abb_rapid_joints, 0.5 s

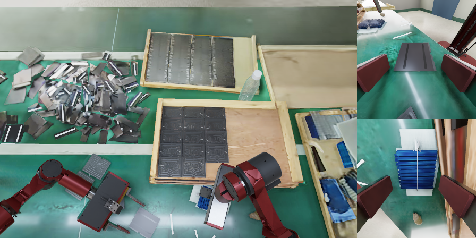R joints 143 -101 -114 -59 14 111 -43, 473 -98 52, 0 0 -100, 95 -31 0, 71. L joints -121 -76 143 -45 78 -79 -63, 422 161 20, -42 -78 -47, -88 47 0, 84. Camera 404 8 804, 42 1 -91, 1 -100 -1
T_ROB_R: MoveAbsJ [142.9,-100.7,-114.1,-59.5,13.6,111.4,-43.3], vmax, fine, tool0;
T_ROB_R: g_MoveTo 71.4;
T_ROB_L: MoveAbsJ [-121.5,-76.3,143.0,-44.7,78.1,-79.1,-62.8], vmax, fine, tool0;
T_ROB_L: g_MoveTo 83.8;

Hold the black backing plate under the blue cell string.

T_ROB_R: MoveAbsJ [142.3,-99.9,-114.0,-60.8,13.8,112.1,-43.7], vmax, fine, tool0;
T_ROB_R: g_MoveTo 69.8;
T_ROB_L: g_MoveTo 82.5;
